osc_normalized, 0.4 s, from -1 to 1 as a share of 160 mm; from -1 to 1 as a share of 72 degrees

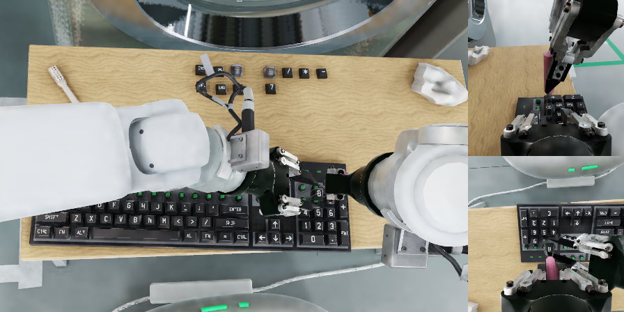R 333 -104 495, 27 -2 -96, 7 100 0, 14. L 331 -98 438, -6 -79 -61, -100 8 0, 32. Camera 149 196 1235, 29 -21 -94, -8 -98 19

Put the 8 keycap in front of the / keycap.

[0.000, 0.000, 0.000, 0.000, 0.000, 0.000, 1.00, -0.001, -0.001, -0.002, 0.000, 0.000, 0.000, 0.86]
